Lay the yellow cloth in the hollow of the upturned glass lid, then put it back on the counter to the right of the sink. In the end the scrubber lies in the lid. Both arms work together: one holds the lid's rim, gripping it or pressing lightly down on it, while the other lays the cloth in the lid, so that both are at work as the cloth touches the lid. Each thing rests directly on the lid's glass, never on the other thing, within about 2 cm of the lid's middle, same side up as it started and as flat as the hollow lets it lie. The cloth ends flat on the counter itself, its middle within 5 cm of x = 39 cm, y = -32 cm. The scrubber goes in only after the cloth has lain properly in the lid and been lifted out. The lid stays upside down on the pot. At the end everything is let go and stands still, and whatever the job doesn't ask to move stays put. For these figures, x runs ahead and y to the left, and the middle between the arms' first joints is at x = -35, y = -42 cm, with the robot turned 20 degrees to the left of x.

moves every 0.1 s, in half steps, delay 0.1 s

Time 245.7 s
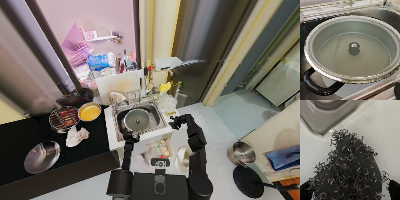C551 R569805417461591513531499595084e601731346 L468790388508534594600499491099e448788269

R496504501500500500492
R498504502500500500492
R498504502500502498492
R500504502500502498492
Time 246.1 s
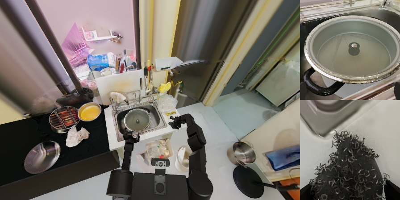C551 R569805417461591512530500595074e600730347 L468790388508534594600499491099e448788269

R498504502502502500492
R500504500500500500492
R500504498500500500492
R500504498500500500492
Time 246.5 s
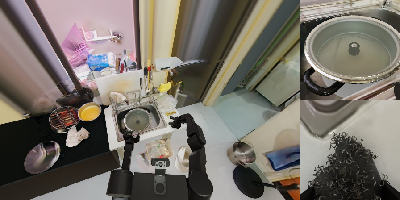C551 R569805417461591513530499595062e600730347 L468790388508534594600499491099e448788269

R500504500500502500492
R500504500500502500492
R500504500500502500492
R500504500500500500492
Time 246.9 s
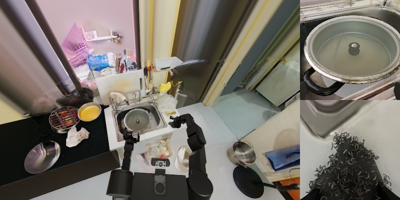C551 R569805417461591512530500595051e600730347 L468790388508534594600499491099e448788269

R502504500500500500492
R502504498500500498492
R504504501500502498492
R502504500500502500492
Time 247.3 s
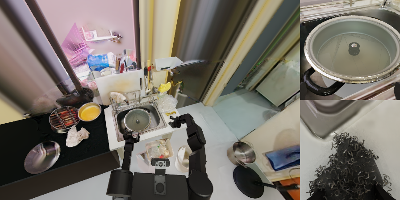C551 R569805417461591513530500595043e600730347 L468790388508534594600499491099e448788269

R502504498500502500495
R502504498500502500495
R497476495500500500506
R491450494
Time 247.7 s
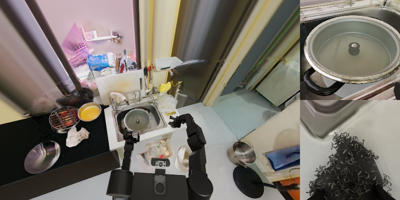C551 R569805417463592512531500595043e600732346 L468790388508534594600499491099e448788269

R476424497503510505500
R475408503507522503500
R465426499511528506500
R462448495511530504500
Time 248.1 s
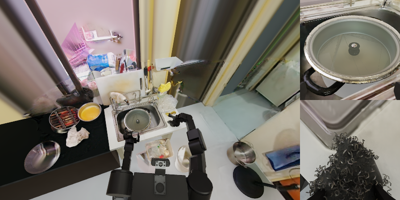C551 R564795416465593514544502590043e604742339 L468790388508534594600499491099e448788269

R465456493509532504500
R460456494509532504500
R454456495509530504500
R446458494509528504500e487526485
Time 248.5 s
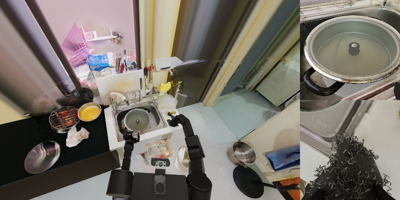C551 R560791414472593524567501574043e604754331 L468790388508534594600499491099e448788269

R449460492507530503500e488518489
R457462490506528499500
R459466490506530499500
R445468489506530503500
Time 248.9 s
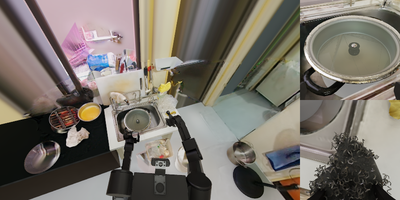C551 R554786413480592532585500553043e600759329 L468790388508534594600499491099e448788269

R443466489507530503500e465512503
R451466491506532503500e470506508
R454474487505530497500
R441476489506530503500
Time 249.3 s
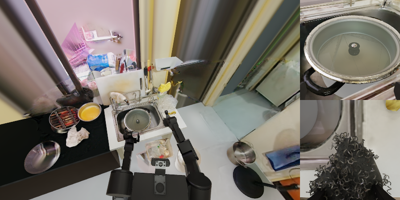C551 R548783411490592538596499527043e592762329 L468790388508534594600499491099e448788269

R425488479504528503500
R425496479502530502500e459488525
R425510479502520500500
R432522483503508496500
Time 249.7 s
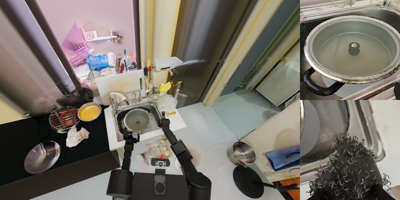C551 R536784407498592539600501502043e581764330 L468790388508534594600499491099e448788269

R439520488502510500500
R444540485e463502503
R452554483498502498500e473502501
R462550485497502495500
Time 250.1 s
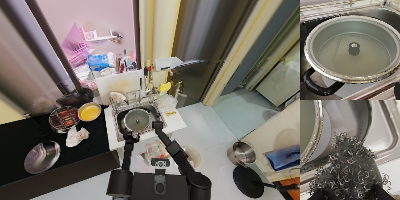C551 R524788404501591542600501496043e573765331 L468790388508534594600499491099e448788269

R474530489
R479528494
R490528500e501494506
R493534497e504492509
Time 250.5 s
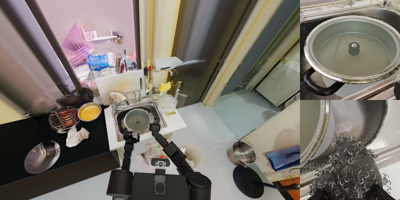C551 R519795402501591541600501494043e569766331 L468790388508534594600499491099e448788269

R498524500
R506516503
R505514505
R505514505e510488510
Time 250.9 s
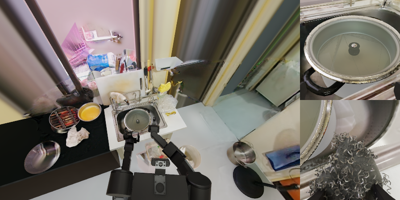C551 R517799402502591541600500495043e569765331 L468790388508534594600499491099e448788269

R504518503e512488512
R509514506
R520506512
R520502512
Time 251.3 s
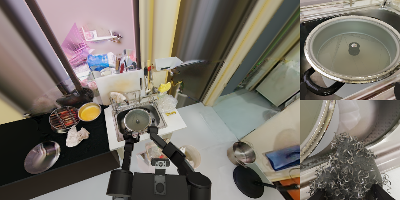C551 R515803400501592540600501496043e568765331 L468790388508534594600499491099e448788269

R518500512
R518500512
R516498511
R516498511
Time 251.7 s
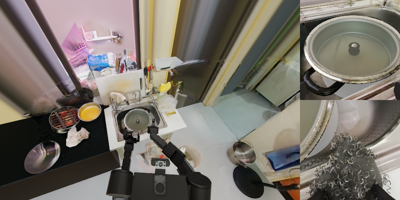C551 R515803400501592540600501495043e568765331 L468790388508534594600499491099e448788269

R515496509
R509496506
R504498503
hold
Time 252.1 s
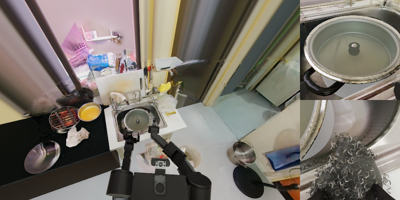C551 R517803401502592540600500494043e570765332 L468790388508534594600499491099e448788269

hold
R500496500500500500515
R500494500500500500515
R500486502502500500528
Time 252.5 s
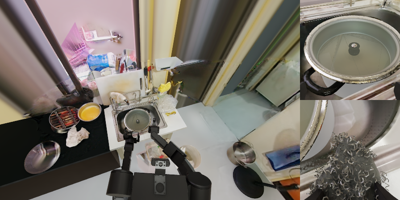C551 R517803401502591540600500494051e570764332 L468790388508534594600499491099e448788269

R498482500502500500520
R498462500502498500511e517472526
R496440499e522460535
R512416525506496499500
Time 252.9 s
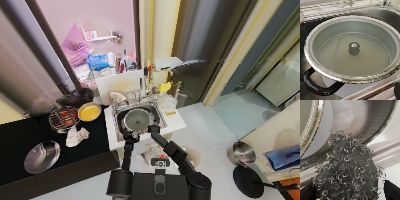C551 R518800401503593538600500493074e571762334 L468790388508534594600499491099e448788269

R521416539506496501500
R546448556
R564476567
R579496574502506500500e539464518
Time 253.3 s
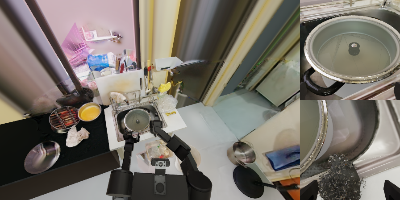C551 R523787409501591541600500497074e577753341 L468790388508534594600499491099e448788269

R587506576502508498500e535464519
R591504579514508492495
R584512573519510498495
R579522568525510499492
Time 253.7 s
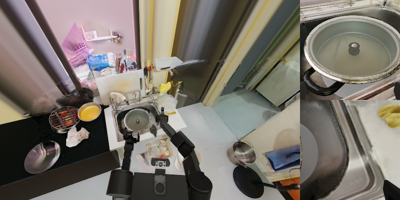C551 R538786425502587549600500495071e584748343 L468790388508534594600499491099e448788269

R580524568531512496492
R575528557527512497492
R564530547523510498492
R549530530515508499492
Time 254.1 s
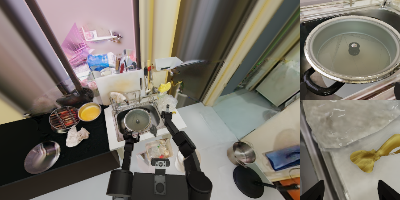C551 R551785441507572569599500490059e586748343 L468790388508534594600499491099e448788269

R538532515506508499492
R518526503502504500492
R505520495498502502492
R495514493498500502492
